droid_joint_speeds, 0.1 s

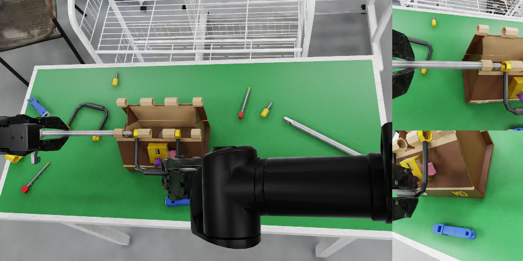R joints -88 -42 107 -130 123 -47 2, 388 19 157, 30 52 -80, -92 -5 -38, 11. L joints -62 81 -76 -129 14 38 -41, 463 269 188, 42 -27 -87, -90 -3 -43, 14. Camera 157 -198 915, 40 19 -90, 10 -98 -16

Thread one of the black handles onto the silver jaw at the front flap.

[0.00, 0.00, 0.00, 0.00, 0.00, 0.00, 0.00, 1.00, -0.01, -0.05, 0.00, -0.03, 0.00, 0.07, 0.01, 1.00]
